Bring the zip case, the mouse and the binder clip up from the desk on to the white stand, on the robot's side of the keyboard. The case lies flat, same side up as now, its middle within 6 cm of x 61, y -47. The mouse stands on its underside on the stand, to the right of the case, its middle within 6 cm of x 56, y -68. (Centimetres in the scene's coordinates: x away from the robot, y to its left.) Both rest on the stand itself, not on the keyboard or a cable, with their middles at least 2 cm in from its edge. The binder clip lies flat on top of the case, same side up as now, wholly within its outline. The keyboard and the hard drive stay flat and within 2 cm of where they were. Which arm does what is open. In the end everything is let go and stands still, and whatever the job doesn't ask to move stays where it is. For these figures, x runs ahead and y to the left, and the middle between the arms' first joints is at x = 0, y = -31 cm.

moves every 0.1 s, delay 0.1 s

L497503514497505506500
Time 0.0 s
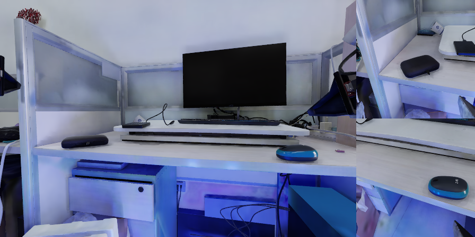C502 R563500319481537591598507518088 L415487323489507599599500511088

L495506529495509512500
L499497523500509510500
L500488525503510512500
L497493532499512514500
L498494524500509511500
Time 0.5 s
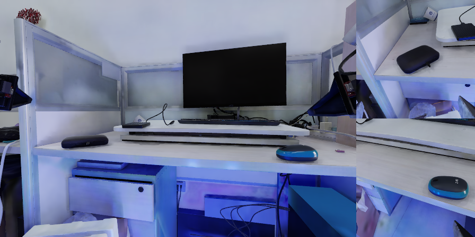C502 R563500319481537591598507518088 L412492334498518598599513499088

L499493524501510512500
L496498531498511514500
L497498523499509511500
L498499523499510512500
L497502530496512514500
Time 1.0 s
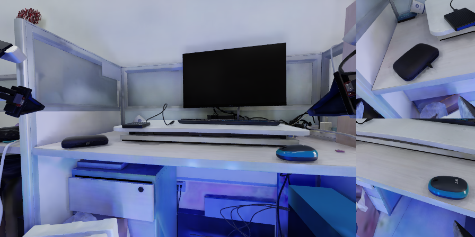C502 R563500319481537591598507518088 L410493346509524597594529484088

L497501523497509511500
L498504522496509511500
L497507529494511513500
L497505521496508510500
L498506520496509510500
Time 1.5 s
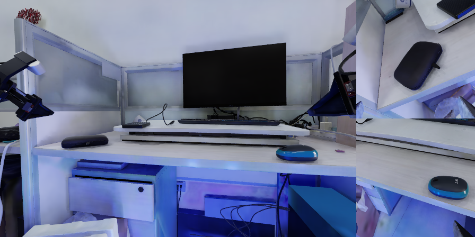C502 R563500319481537591598507518088 L407495359517534593584544468088

L497507528494512512500
L498505522496509509500
L499507520495510510500
L498507528494512512500
L500505521495509510500
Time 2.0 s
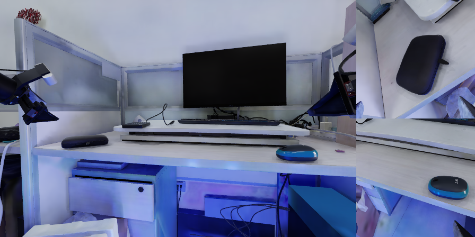C502 R563500319481537591598507518088 L404497372523544587571554454088

L500507519495510510500
L497508527494511512500
L498506520495508509500
L500507517495508509500
L498506521495509510500
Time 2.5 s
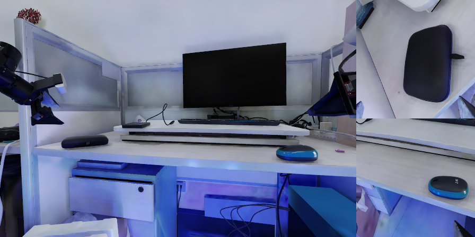C502 R563500319481537591598507518088 L402500384526555579553560441088

L497506521495509510500
L500504510496506506500
L501503507497504504500
L500502510497504504500
L499502510497505505500
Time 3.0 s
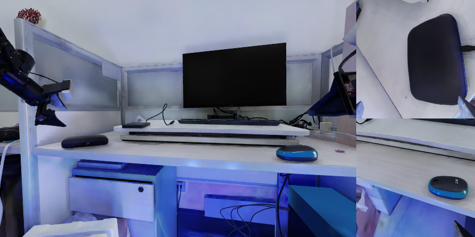C502 R563500319481537591598507518088 L400502392527562573540562433088

L500502507497504504500
L501502506498504503500
L502501506498503503500
L501501506498503503500
L501501506498503503500
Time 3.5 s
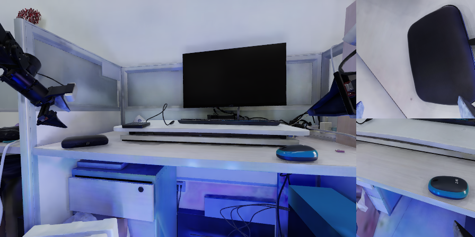C502 R563500319481537591598507518088 L399504396526567570533562429088

L501500504499503502500
L502500501
L502499500
L502498500
L502498500
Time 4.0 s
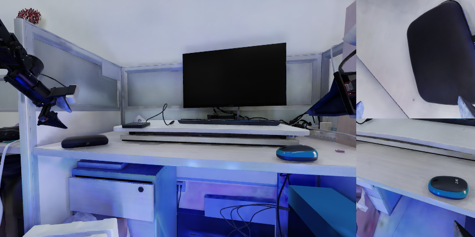C502 R563500319481537591598507518088 L399504398526568569529562427088

L503498500
L503498499
L502498499
L502498500
L503498500
L502498499
L503498499
L503498499
L502498500
L507500511500499499500
L512501523500498499500
L515503528499497499500
L514503528499496499500
L511509525499497498500
L511514523
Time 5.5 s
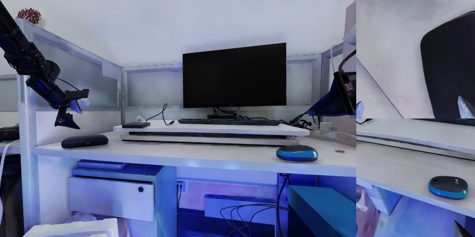C502 R563500319481537591598507518088 L404506409523568569531562428088

L507518513
L503519504
L501514502
L500512502
L499511494
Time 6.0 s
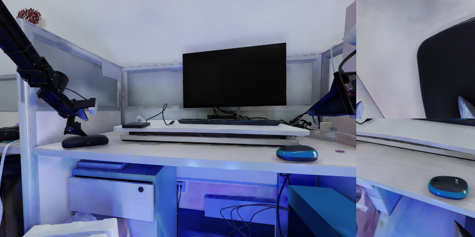C502 R563500319481537591598507518088 L406514414524567570532562429088

L498510487
L495510477497499500500
L493511468495499500500
L492510465495499500500
L492510465495499500500
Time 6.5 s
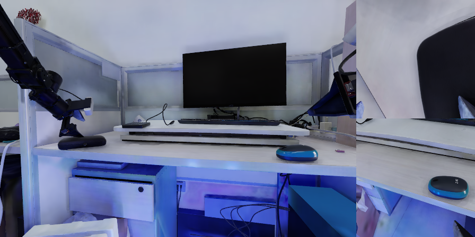C502 R563500319481537591598507518088 L405514408524565572533565431088

L494509471495500500500
L495508476496500500500
L497508482496500500500
L498508487496500500500
L499494490496500500487
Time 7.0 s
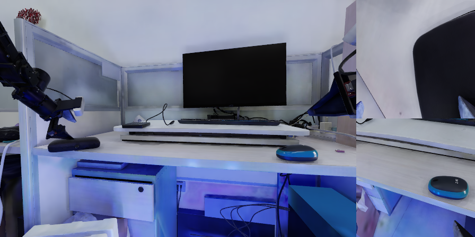C502 R563500319481537591598507518088 L403514399524566572533564431088

L500480492496499500487
L498481480504503504492
L496486471513508507500
L494492466516511509500
L495491468518512510500
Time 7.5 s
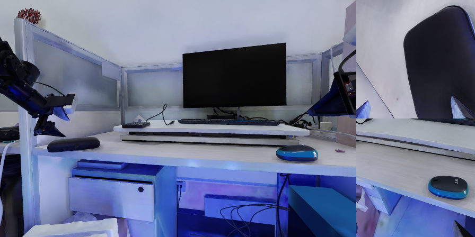C502 R563500319481537591598507518088 L401512389523565573526568432075

L498489471520512511500
L498491471520513511500
L499501476520511510500
L500508483519509509500
L501507490515507507500
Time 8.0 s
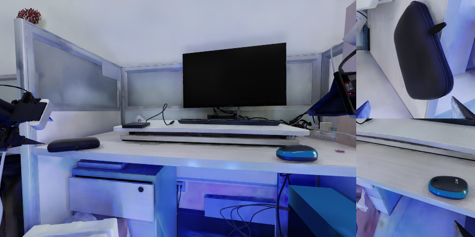C502 R563500319481537591598507518088 L399514373526547584504587450075

L501507495512505505500
L501507497510504504500
L502508497508504503500
L502505497507504503500
L502504498506503502500
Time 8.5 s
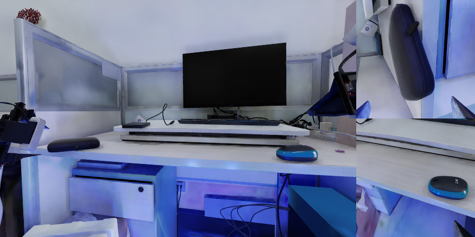C502 R563500319481537591598507518088 L398520370528536589495593463075

L502504498505502501500
L502504498504502501500
L502504497504503501500
L502504497504503501500
L502501498503502501500
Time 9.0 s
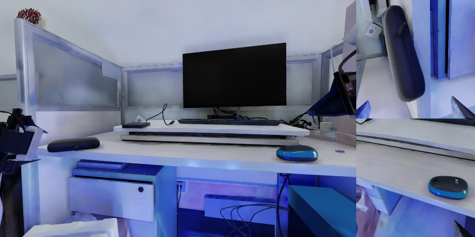C502 R563500319481537591598507518088 L398523369529532590492595469075

L503498499
L503498499
L503499499
L502499499
L502499499
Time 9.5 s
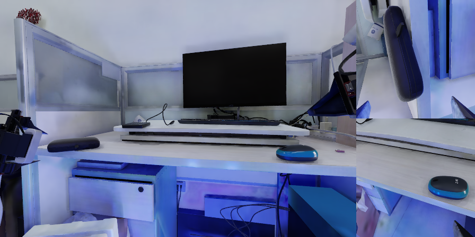C502 R563500319481537591598507518088 L398523369529531591491595471075

L503499499
L503499499
L503499499
L502499500
L502499500
L502499500
L502499500
L506501512503501498500
L510503525507501497500
L511503528507500497500
L508501526506499498500
L505500522503499499500
L505501518
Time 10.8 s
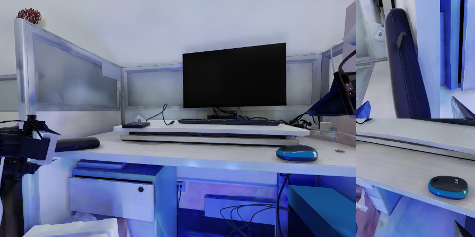C502 R563500319481537591598507518088 L402526380531523592493597479075

L503501510500500499460
L501503503499500498460
L500502500499500498460
L500501500499500499471
L500500500499500499482
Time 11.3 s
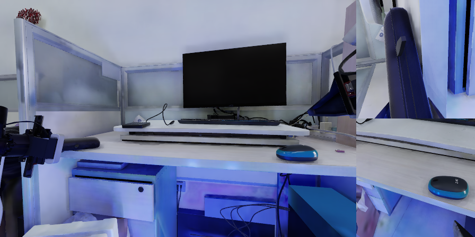C502 R563500319481537591598507518088 L403526383531521593493598480030

L500501499499500499485
L500501499499500499485
L500501499499500499485
L500483497
L499465496
L502448499
L507441501
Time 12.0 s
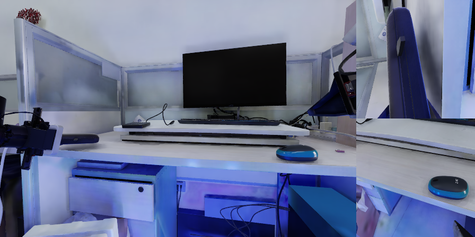C502 R563500319481537591598507518088 L403518382530523593494597478027

L520446508500503500490
L532453514499505499490
L523474509499503499490
L507490503
L497498501
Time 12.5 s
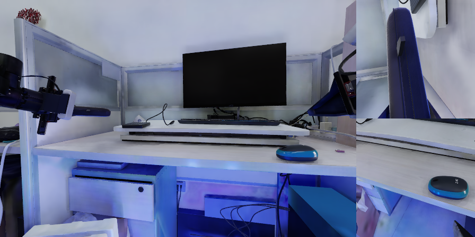C502 R563500319481537591598507518088 L412497386535522591492598479027

L498496501
L499495501
L499495501
L499495501
L499495501
L500495501
L500496501
L499495501
L500495501
L500496501
L514496496
L528496491
L537494489502499500490
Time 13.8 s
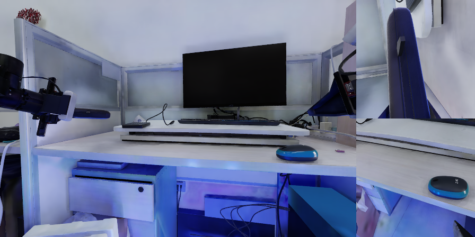C502 R563500319481537591598507518088 L415499384534524591493597477027

L524492494503498500490
L522492495503497500490
L527493492503497500490
L536493490503499500490
L523493494503499500490
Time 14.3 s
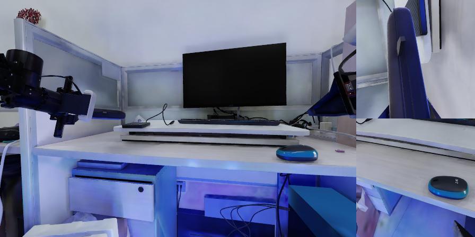C502 R563500319481537591598507518088 L430499379533524591493597477027

L522493496503497500490
L528493496503497500490
L538493494503498499490
L524492496503498499490
L523492498503497499490
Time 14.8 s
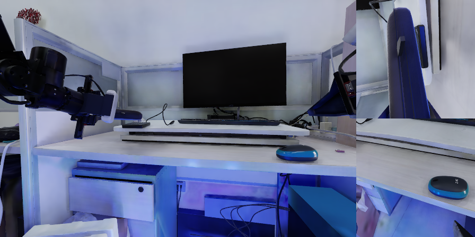C502 R563500319481537591598507518088 L445499376531524592492597477026

L528492500503496499490
L537493499503497499490
L524493501502498499490
L523494501502497499490
L529495502502496499490
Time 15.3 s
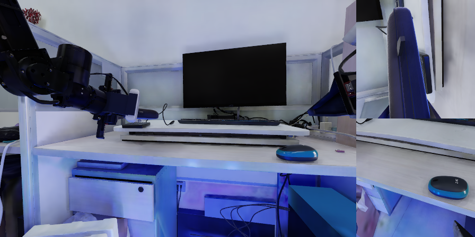C502 R563500319481537591598507518088 L458498375528523593493597478026

L538497500502497499490
L524496500
L523496501501497499490
L529496502501496499490
L538497500
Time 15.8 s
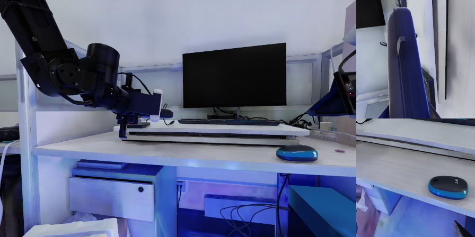C502 R563500319481537591598507518088 L473498375525522594493597479026

L525498500
L523497501501497499490
L529497501501496500490
L538496499501497499490
L525497499
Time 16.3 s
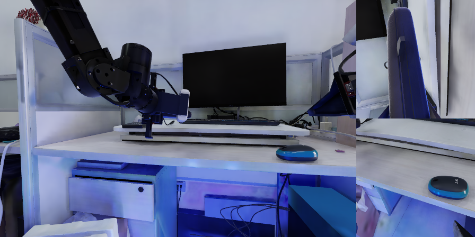C502 R563500319481537591598507518088 L489498374523522595493597479026

L522498503501497499490
L528498507501496499490
L538498505501497499490
L526499502
L522499507
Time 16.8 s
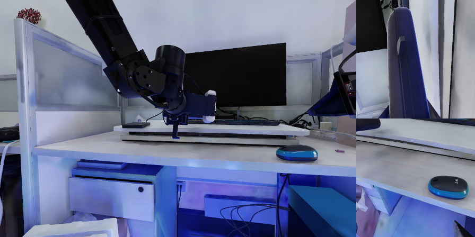C502 R563500319481537591598507518088 L504499375521522595493598479026

L526499515
L534499516
L525500508
L521500511500501500490
L524499519
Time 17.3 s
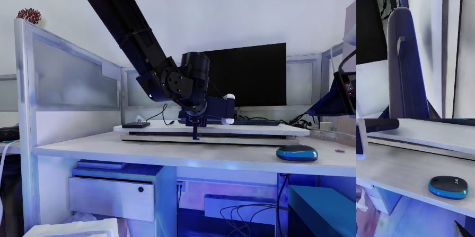C502 R563500319481537591598507518088 L516500381521522595493597479026

L529500523
L521501515
L518503512501501500490
L520501513
L519501512
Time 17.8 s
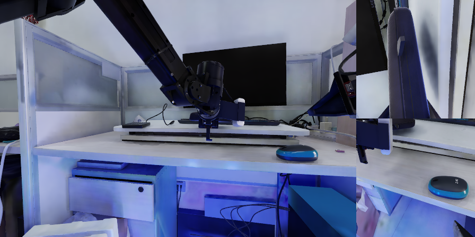C502 R563500319481537591598507518088 L526503390521522595493598479026

L516501509
L513499508
L510500505
L506502504
L505502503
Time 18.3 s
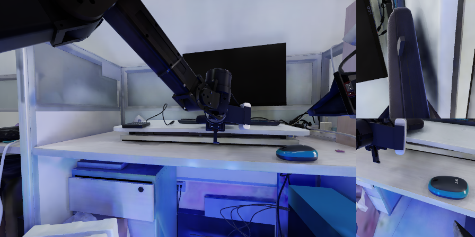C502 R563500319481537591598507518088 L532506394521522595492598479026

L505501503
L505500503
L504501503
L503501502
L502500501500501500535
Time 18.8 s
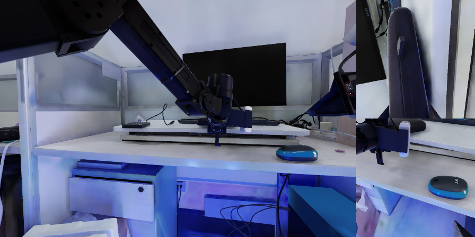C502 R563500319481537591598507518088 L533508395521521595493598480026

L501500500500501500535
L501499500500501500524
L500499500500500500506
hold
hold
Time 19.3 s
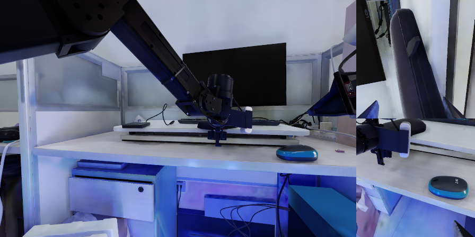C502 R563500319481537591598507518088 L534508396522522595493598479059

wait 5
R504502506498494497492 L497498486
R508504512495488494492 L493497471
R503498512498486494500 L497492472
R501493514501484493500 L496485473503500496500
R504497515499483492500 L489487470502500497500
R504497512500486492500 L488489476502500497500
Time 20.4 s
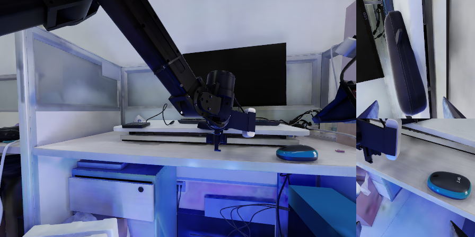C502 R568503323470548583595504531081 L530509383523524594490597478059

R503497511500486493500 L484486481502501497500
R504500511498486493500 L475486483501502498500
R505502511497486493500 L471485484501503498500
R504503510497485493500 L471485484501504498500
R504503510496485494500 L471486484501505498500
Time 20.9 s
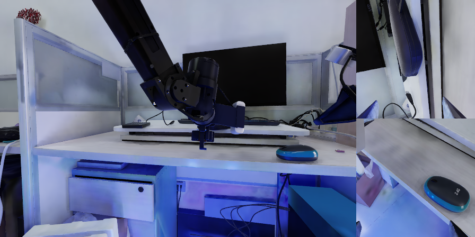C502 R571504329460556573586496550081 L519505373525524594491597478059

R504503509496486494500 L472487484501505498500
R504503509496486494500 L472487484501504499500
R504503509496485495500 L471487483501504499500
R504503508495486495500 L472488483501504499500
R503503507495486495500 L472488483501505499500
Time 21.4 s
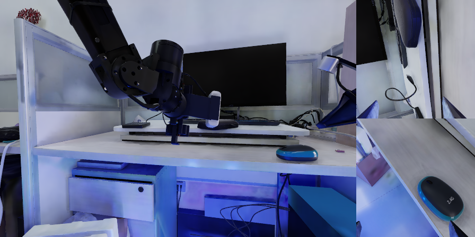C502 R576505336452565559573492568080 L503500365531525592490597477059

R504504508495486495500 L471488483500505499500
R504505507494486494500 L472489484500505499500
R506505509493484493500 L485493490501503500500
R508505511492482492500 L497497496
R508507511492481491500
